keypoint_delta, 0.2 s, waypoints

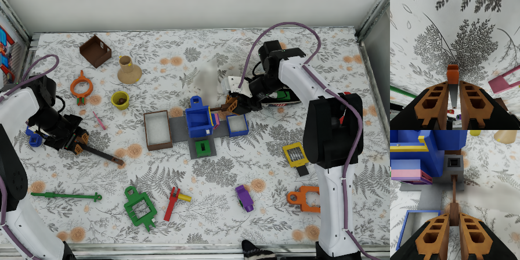R 98 811 448, -70 70 -12, -16 1 99, 12. L -334 817 327, 24 96 -10, 40 0 92, 14. Camera 845, -1 91 42, 100 1 0

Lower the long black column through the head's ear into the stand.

R499502500498500513502500489 L500474498494500492503500512
